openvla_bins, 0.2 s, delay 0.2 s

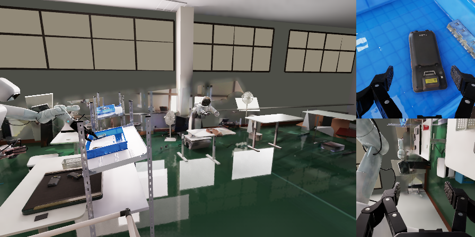R -1142 205 1303, -27 -4 96, 5 100 6, 68. L -747 189 1623, 81 59 1, -17 24 -96, 83. Camera 938, 0 -98 -21

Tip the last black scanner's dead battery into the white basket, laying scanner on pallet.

128 128 128 128 128 128 176 128 130 124 128 129 128 218
